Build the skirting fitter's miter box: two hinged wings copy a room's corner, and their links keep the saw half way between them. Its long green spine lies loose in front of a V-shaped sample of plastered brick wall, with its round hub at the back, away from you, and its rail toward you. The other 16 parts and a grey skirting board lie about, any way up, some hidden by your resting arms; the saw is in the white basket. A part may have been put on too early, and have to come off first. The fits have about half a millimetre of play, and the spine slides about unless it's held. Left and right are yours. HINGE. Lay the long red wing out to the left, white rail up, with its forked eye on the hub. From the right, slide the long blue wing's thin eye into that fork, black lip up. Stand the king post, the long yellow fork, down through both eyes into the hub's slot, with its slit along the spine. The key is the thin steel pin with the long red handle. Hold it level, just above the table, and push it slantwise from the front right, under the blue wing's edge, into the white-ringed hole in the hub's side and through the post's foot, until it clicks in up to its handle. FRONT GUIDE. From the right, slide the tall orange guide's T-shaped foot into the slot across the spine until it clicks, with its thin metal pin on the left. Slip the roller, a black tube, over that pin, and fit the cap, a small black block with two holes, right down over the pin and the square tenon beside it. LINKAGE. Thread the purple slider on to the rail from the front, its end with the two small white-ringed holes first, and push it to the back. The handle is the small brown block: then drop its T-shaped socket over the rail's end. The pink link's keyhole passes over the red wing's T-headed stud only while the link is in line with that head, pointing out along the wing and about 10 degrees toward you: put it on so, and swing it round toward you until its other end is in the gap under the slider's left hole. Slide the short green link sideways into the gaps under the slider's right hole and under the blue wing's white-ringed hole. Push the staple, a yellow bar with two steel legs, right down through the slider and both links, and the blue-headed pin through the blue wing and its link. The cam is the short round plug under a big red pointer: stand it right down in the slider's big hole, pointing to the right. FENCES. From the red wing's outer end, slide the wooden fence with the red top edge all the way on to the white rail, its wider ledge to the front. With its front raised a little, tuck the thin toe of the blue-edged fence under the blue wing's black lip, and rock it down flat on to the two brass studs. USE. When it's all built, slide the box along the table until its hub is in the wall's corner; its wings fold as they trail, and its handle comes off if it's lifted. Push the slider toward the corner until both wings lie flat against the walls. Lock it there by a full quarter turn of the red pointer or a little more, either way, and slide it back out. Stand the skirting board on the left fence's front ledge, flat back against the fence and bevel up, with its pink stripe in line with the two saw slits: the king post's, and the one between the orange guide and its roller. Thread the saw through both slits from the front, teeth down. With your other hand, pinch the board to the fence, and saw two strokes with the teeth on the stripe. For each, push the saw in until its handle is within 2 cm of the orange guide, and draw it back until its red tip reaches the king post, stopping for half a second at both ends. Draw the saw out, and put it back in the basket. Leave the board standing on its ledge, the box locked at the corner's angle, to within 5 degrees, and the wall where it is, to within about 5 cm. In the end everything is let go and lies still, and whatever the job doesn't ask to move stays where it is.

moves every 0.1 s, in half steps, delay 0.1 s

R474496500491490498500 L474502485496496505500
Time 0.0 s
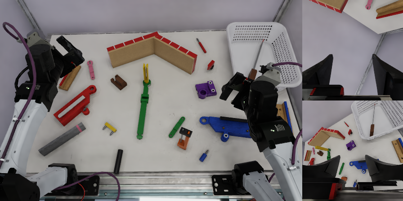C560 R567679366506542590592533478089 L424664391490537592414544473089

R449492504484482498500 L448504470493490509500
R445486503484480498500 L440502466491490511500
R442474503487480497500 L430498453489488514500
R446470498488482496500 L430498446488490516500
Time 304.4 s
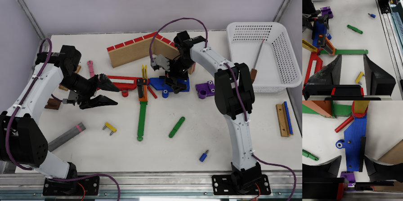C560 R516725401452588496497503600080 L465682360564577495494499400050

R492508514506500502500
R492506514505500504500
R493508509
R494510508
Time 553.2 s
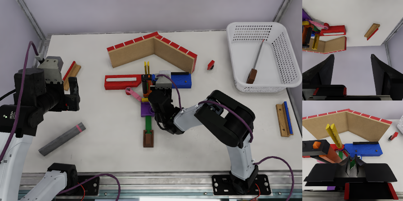C560 R504713396500517599600500500015 L426669355506564576400500507084

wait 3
R501500498
hold
R502500497
hold
hold
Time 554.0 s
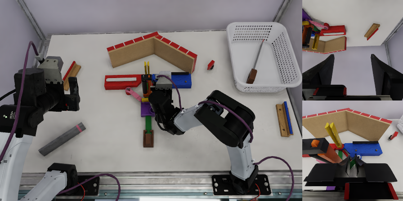C560 R504714396500517598600500500015 L426669355506564576400500507084

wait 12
R498494503
R496492505
R494482505
R492472507
R497460508
R498448509
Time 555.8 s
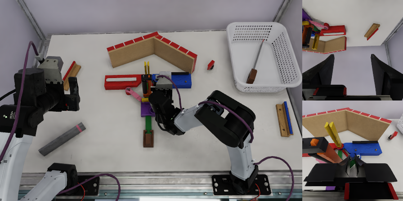C560 R505714396500518598600499500015 L426669355506564576400500507084

R509450512
R517458513
R516474512
R520490513
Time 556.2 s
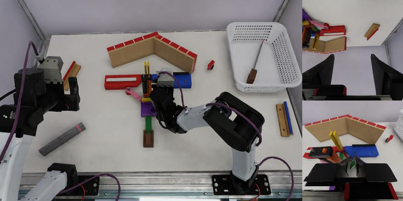C560 R505707395500516599600501500015 L426669355506564576400500507084

R521504509496498495490
R522510507495496494490
R521514506495496494490
R514510508496494495490
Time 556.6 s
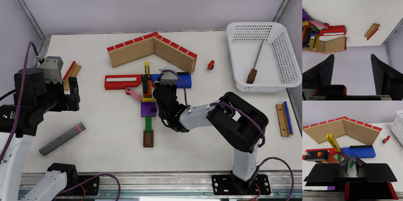C560 R509706396502516599600502498015 L426669355506564576400500507084

R508508509498494496490
R504508508500494497490
R499508507
R498508506
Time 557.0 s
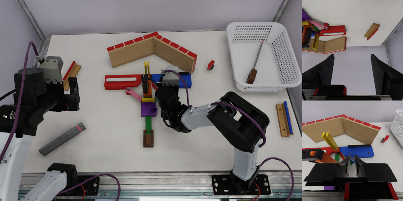C560 R510707396502517599600500498015 L426669355506564576400500507084

R497510508
R499512507
R499514507497496498490
R499514507498496496490
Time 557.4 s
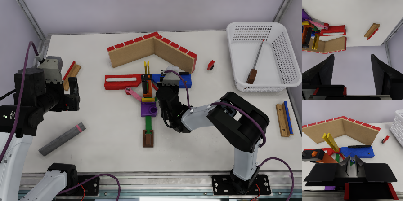C560 R510707396501516599600502499015 L426669355506564576400500507084

R498516506496496495490
R499514507496496495490
R499516504495496496490
R498512503
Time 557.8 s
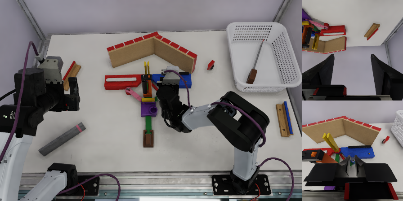C560 R510707397500516599600501500015 L426669355506564576400500507084

R499508502
R498506499
hold
hold
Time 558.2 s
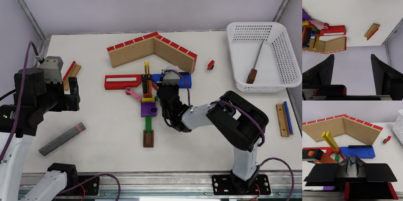C560 R510708397499517599600501501015 L426669355506564576400500507084

hold
R502506501
R502510501501500498490
R500510503
R500508503
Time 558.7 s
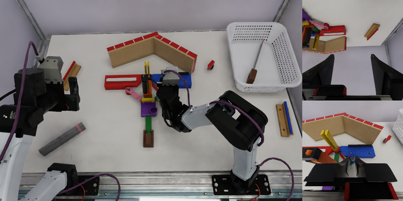C560 R510710397499518598600499501015 L426669355506564576400500507084

R500502503
R500502500
R500504500
R500506500
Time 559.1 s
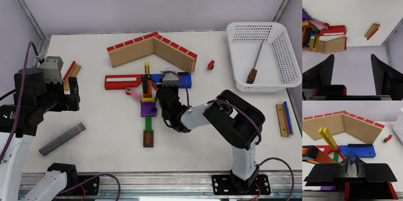C560 R510711398499518598600498501015 L426669355506564576400500507084

R501510498
R501514498
R501514498
R501514498
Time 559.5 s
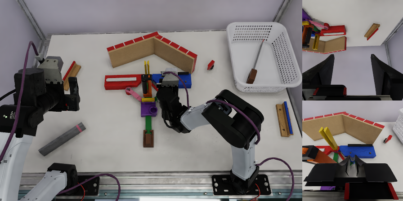C560 R510711398499516599600499501015 L426669355506564576400500507084

R500514497
R501514496
R502514497
R501514496
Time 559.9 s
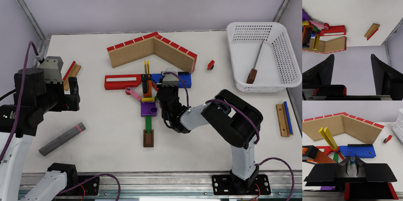C560 R510711398500516599600499501015 L426669355506564576400500507084

R501514496
R502512497
R502512497
R501512496
